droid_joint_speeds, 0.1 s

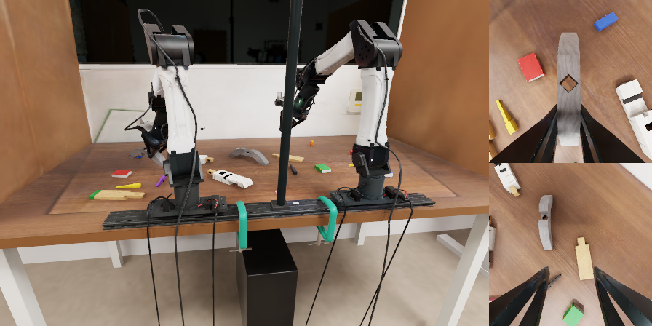R joints 14 97 73 -40 -15 -29, 384 -111 145, 35 36 -87, 72 -70 0, 62. L joints 16 95 52 -22 -17 -32, 334 399 72, 31 40 -86, 80 -60 1, 26. Camera -597 174 378, 93 -11 -36, -12 -99 0

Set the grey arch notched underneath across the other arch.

[0.00, 0.00, 0.00, 0.00, 0.00, 0.00, 0.37, -0.12, -0.06, -0.15, 0.11, 0.12, 0.25, 0.86]
